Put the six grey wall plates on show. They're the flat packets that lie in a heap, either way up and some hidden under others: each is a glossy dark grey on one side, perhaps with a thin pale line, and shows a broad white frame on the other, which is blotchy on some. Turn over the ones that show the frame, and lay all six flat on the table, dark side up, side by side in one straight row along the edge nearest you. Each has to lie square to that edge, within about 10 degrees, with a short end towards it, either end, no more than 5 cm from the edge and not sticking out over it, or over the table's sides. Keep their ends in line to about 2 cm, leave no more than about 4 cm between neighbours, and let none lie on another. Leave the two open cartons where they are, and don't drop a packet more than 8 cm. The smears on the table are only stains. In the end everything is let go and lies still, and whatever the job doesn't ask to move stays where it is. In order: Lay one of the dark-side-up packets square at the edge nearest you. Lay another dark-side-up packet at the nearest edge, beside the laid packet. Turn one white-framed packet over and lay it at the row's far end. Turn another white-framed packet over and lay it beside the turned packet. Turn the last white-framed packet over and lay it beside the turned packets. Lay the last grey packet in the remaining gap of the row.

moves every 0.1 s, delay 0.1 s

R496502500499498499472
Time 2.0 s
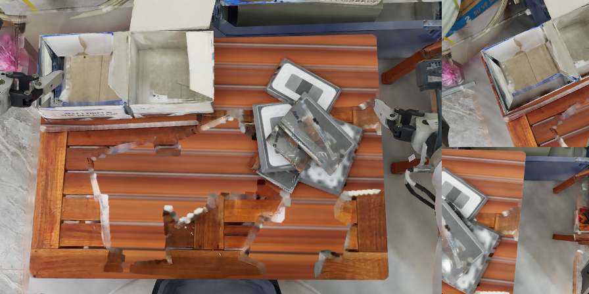C577 R575700319494562578600500507127e577691199 L427687331525559577595502468126e417676208

R493505499497496499472
R485510498495492498482
R480513498493489496500
R476515498491487495500
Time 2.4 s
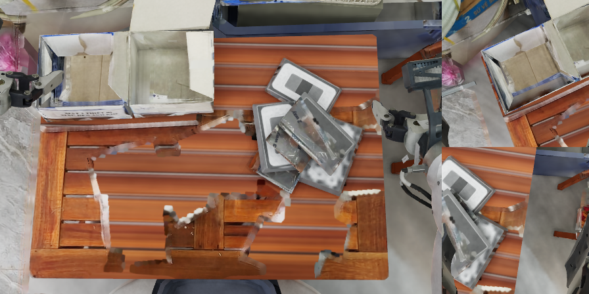C577 R570703318489567574599499516099e578691201 L427687331525559577595502468126e417676208

R475515499492487496500
R474515499492487496500
R475516497491486495500e516496522
R475515498491486495500e518494525
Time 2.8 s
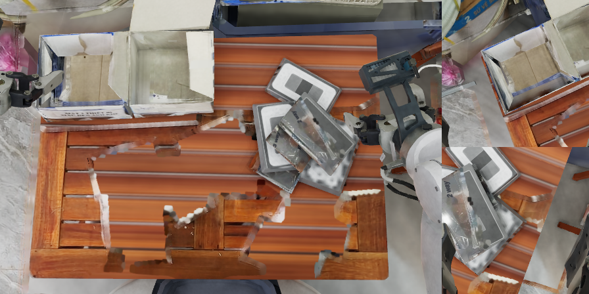C577 R558711317479578559593497538099e581690209 L427687331525559577595502468126e417676208

R476516499491486495500
R475515499492487496500
R479513499493489496500
R484509499495492497500e513492519
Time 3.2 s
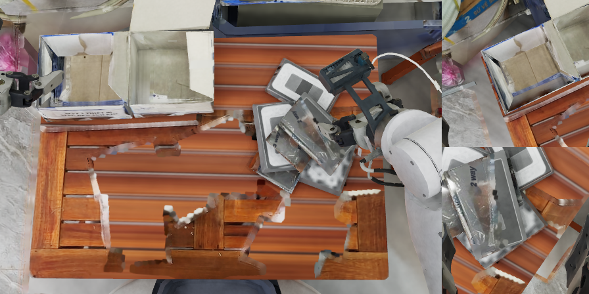C577 R549717317474586544584497554099e586688218 L427687331525559577595502468126e417676208

R487507500496493498500e518491518
R491508500497493497500
R491506499497495498500
R493505499497496498500e510492513
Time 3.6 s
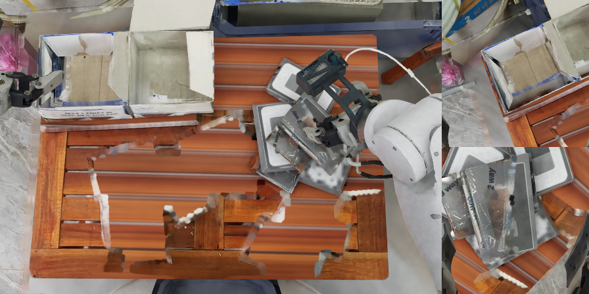C577 R545720316473589538579498562099e590685224 L427687331525559577595502468126e417676208

R493504500498496499500e515490514
R498503501499497498500
R496503500498498499500
R495503499498498499500e510492511
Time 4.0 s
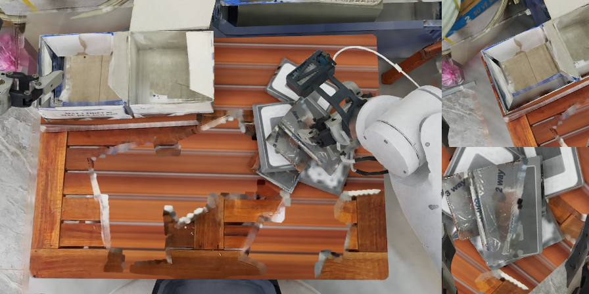C577 R543721316472590534576499565099e593683228 L427687331525559577595502468126e417676208

R494503499498497499500e513489513
R499502501499497498500
hold
hold
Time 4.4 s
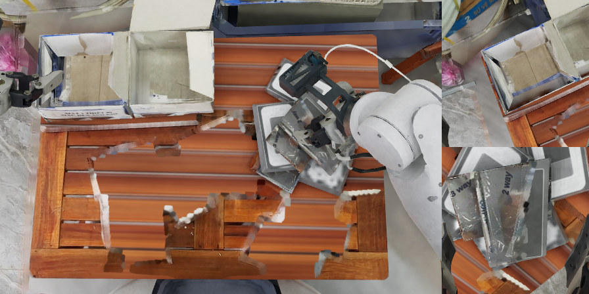C577 R541722316472591531574500567099e595681231 L427687331525559577595502468126e417676208

hold
hold
R502504499498500499500
R503507498495499498500
R504512496490497496500e504488520
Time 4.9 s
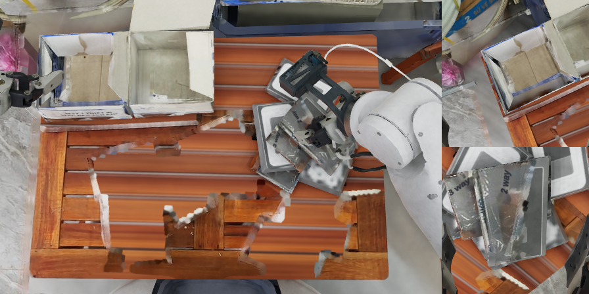C577 R541723316473592529574501568099e595680232 L427687331525559577595502468126e417676208

R505516496487496494500e504484527
R512519497486496492500
R509519497486497493500
R505512499491498496500e505480523
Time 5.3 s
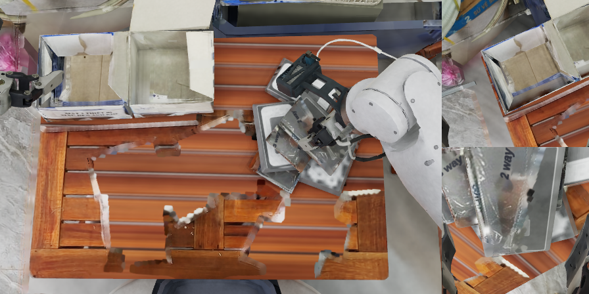C577 R543731313478597506570511571099e596674242 L427687331525559577595502468126e417676208

R505510500495498496500e504485516
R505511500495499497500
R502511499495499498500
R500509499
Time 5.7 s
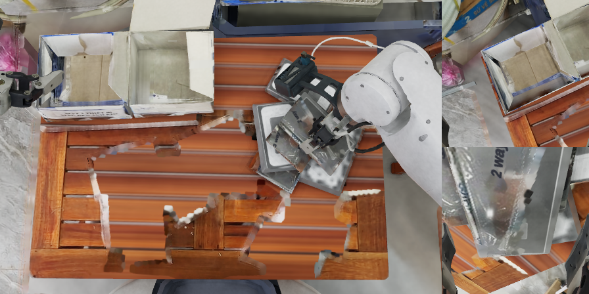C577 R545734313482598499569514571099e597670248 L427687331525559577595502468126e417676208

R498507499e506489508
R498507500e509487509
R503507501
R501504500
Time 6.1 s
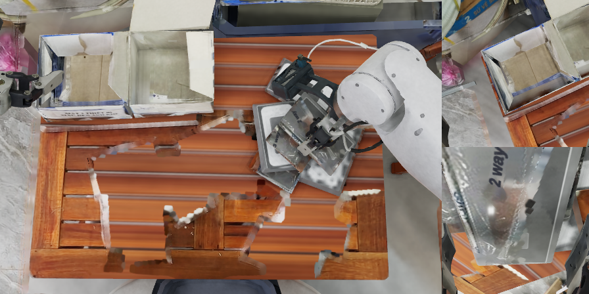C577 R544737312482598497569515571099e598667250 L427687331525559577595502468126e417676208

R499504500
R498505500e505490507
R498504499500500500460e505490507
R504501501501500498460
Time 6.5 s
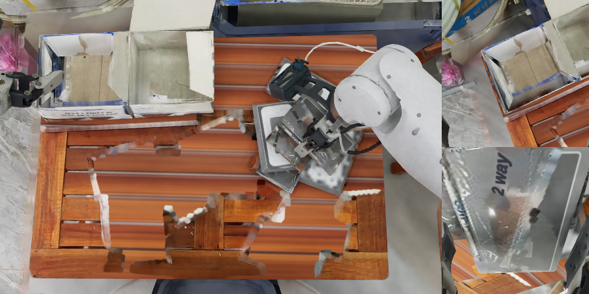C577 R544739312481598497569515571093e599665251 L427687331525559577595502468126e417676208

R501500501500500499460
R500500501500500500460
R499500500500500500460
R499500500500500500460
